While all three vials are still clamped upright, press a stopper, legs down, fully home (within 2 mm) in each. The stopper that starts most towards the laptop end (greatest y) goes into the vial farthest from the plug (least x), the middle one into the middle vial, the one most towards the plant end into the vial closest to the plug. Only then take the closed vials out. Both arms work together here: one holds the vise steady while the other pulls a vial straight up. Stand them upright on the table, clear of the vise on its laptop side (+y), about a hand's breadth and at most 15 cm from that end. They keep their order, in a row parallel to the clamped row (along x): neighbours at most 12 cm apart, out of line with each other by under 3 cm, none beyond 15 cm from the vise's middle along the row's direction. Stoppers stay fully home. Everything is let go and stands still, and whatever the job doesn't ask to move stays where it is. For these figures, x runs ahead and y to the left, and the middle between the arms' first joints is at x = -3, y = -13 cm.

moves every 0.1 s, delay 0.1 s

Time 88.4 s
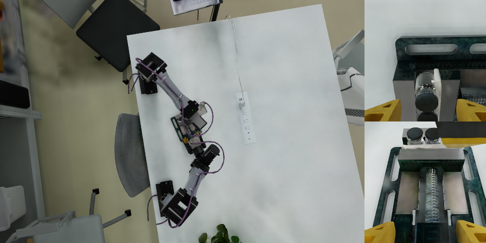C586 R514804254462556574589500545047 L508801280500600499541499409041

R505503500498503499500 L500506500
R503503500 L500502499
R502502500
hold
L500499499
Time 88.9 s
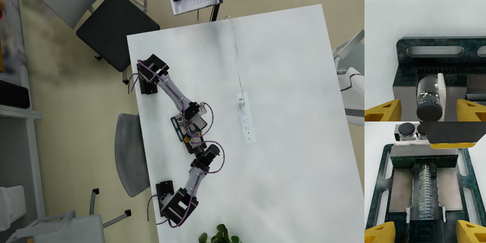C586 R515805254465557574591501542047 L508803281499600501541502409041

L500499499
hold
hold
hold
hold
hold
L501499499
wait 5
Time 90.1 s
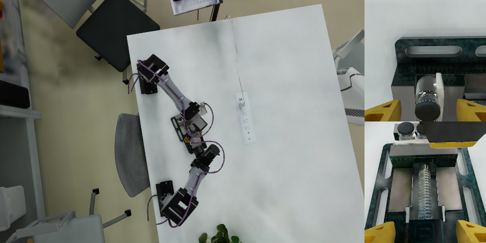C586 R515805254465557574591501542047 L508802280499600501541501409041

hold
R500499500500500500472 L500500501501499500468
R500499500500500500472 L500499501501499500468
R500499500500500500485 L500499501501499500483
R500499500500500500491 L500500500500499500492
R500499500500500500491 L500500500500499500492
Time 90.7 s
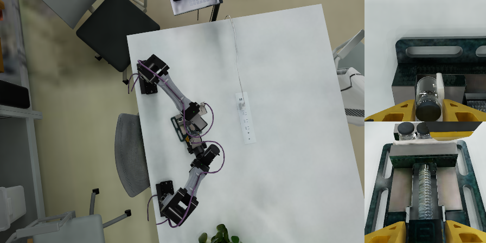C586 R515805254465557574591500542029 L508802280499600501541502409018

R500499500500500500491 L500500500500499500492
L500492500
L500484500
L500476500
L500471500
L498471502
L498470502
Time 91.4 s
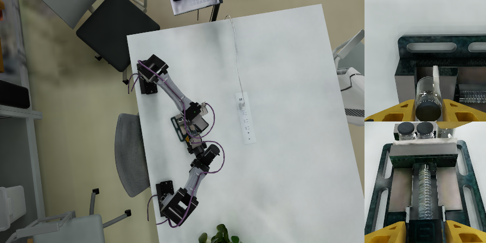C586 R515805254465557574591500542029 L509797280498600502541502409018

L494472514
L491475527
L487483549
L483491565
L478509576501502501490
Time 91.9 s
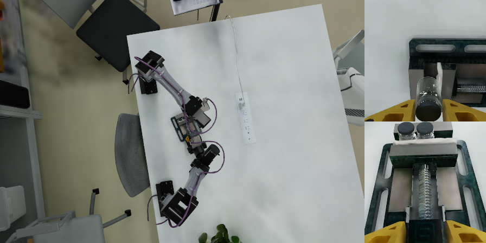C586 R515805254465557574591500542029 L509790289500600500545500410018

L480521574501504501490
L485533556500506500490
L493539538498507497490
L499537518497507495490
L504532507497506494490
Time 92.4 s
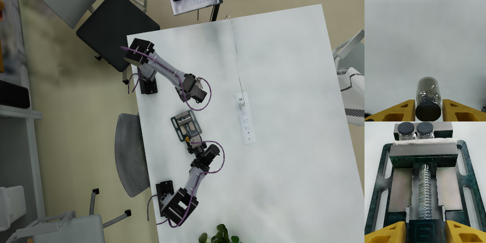C586 R515805254465557574591500542029 L502800312493600504546507411018

L507522499496505493490
L507518498497504494490
L503514499498503496490
L501510500499502498490
L499508501
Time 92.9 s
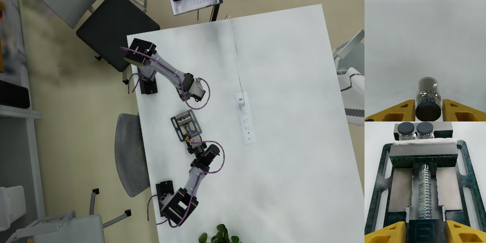C586 R515805254465557574591500542029 L504807313498600501543502410018

L497507502
L497507503
L496507503
L497505502
L498502501
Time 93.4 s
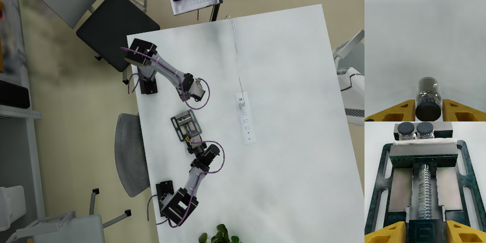C586 R515805254465557574591500542029 L503808313498600501542502409018

hold
hold
hold
hold
hold
L500499500500500499526
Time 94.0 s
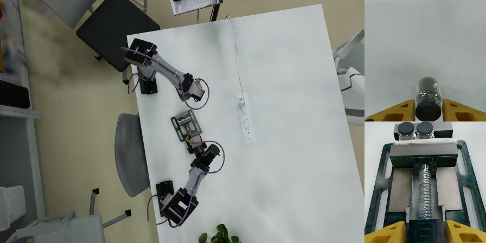C586 R515805254465557574591500542029 L503809313498600501541502409018

L500499500500500499526
L500499500499500499518
L501498499
L501498499
hold
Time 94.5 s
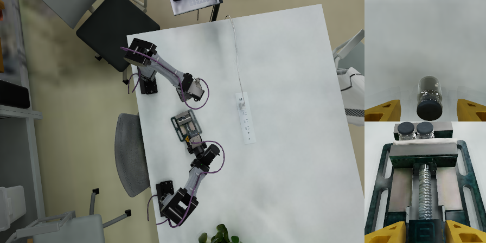C586 R515805254465557574591500542029 L503809313498600501541501409042

L501489500
L501478500
L501465496
L500455492
L498459471
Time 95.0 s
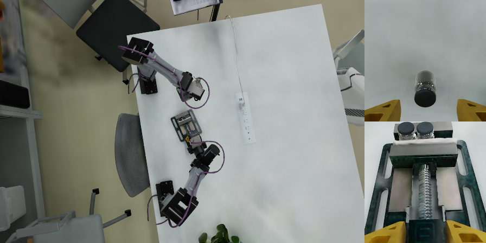C586 R515805254465557574591500542029 L505801312502600499541498409042

L492467453502500504500
L489482438503498505500
L490496434505495507500
L492508443505493506500
L495512450505492505500
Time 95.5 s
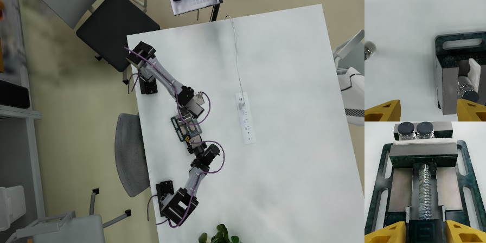C586 R515805254465557574591500542029 L505793290503600497535497406042

L497517468503492503500
L499520479502493502500
L500520489502494502500
L501521492501496501500
L499518495502497502500
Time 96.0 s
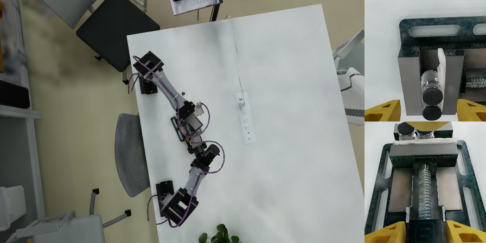C586 R515805254465557574591500542029 L504798279501600499540499408042

L497515497502498502500
L497511498502498502500
L497511498503498502500
L496511499503499503500
L496510499503499503500
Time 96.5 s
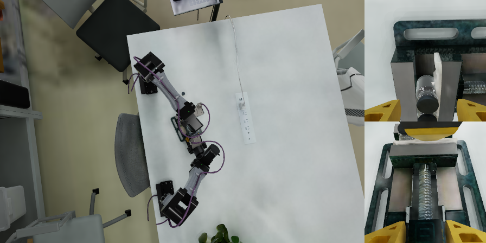C586 R515805254465557574591500542029 L505800279501600499541498409042

L497508499502499502500
L498504499
hold
hold
hold
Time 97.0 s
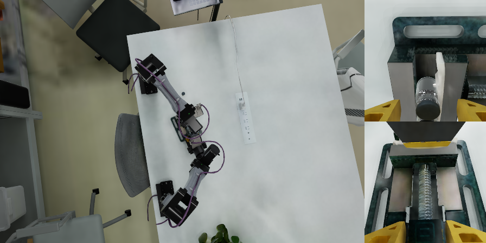C586 R515805254465557574591500542029 L504802278499600501542501409042

hold
L500501501501500501467
L500501501501500500467
L500500501500500500483
L500500501500500500492
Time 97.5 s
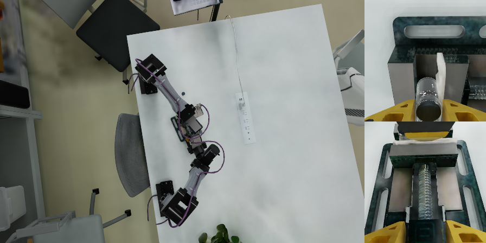C586 R515805254465557574591500542029 L504802278499600501542501409018

L500500500500500500492
L500500500500500500492
L500492501
L500485501
L500477500
L500469500
L500463501
L499461501
L496465511
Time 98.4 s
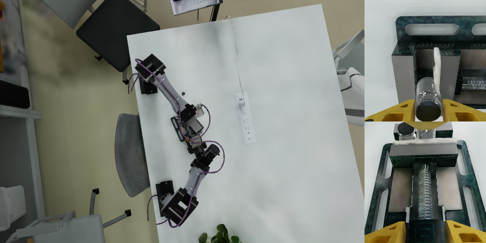C586 R515805254465557574591501542029 L504797278498600502542502409018

L493467521
L485475542
L480483560
L476501573
L477513572
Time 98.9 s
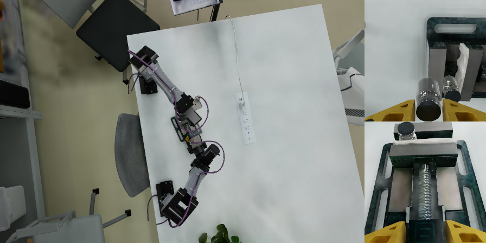C586 R515805254465557574591501542029 L499792292499600501545502410018

L482525555500504500490
L491531537498505498490
L501529515496506496490
L507525504495505494490
L511516496494504493490
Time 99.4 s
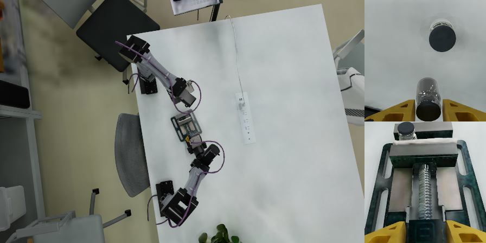C586 R515805254465557574591501542029 L491804310493600505544508410018

L511512495495503493490
L510505496496502495490
L508502497497502496490
L506499498498501497490
L504499499
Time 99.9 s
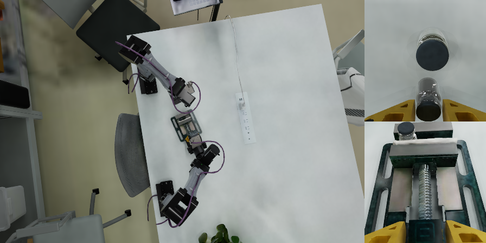C586 R515805254465557574591501542029 L493808309497600502542503409018

L503499501
L502499501
L502499501
hold
L501498500
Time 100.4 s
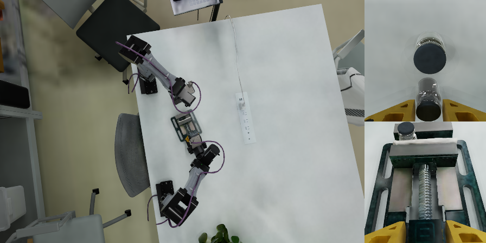C586 R515805254465557574591501542029 L493809309498600501542502409018

L501499500
hold
L501498499
L501498499
L501498499
hold
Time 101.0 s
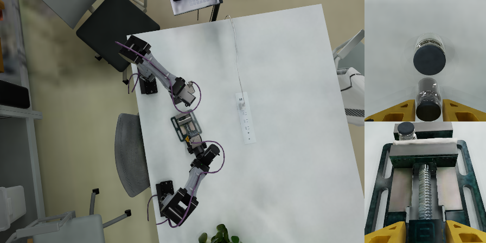C586 R515805254465557574591501542029 L493809309498600501542501409018

hold
hold
hold
L500500500500500500525
L500500500500500500525
L500499500500500500518
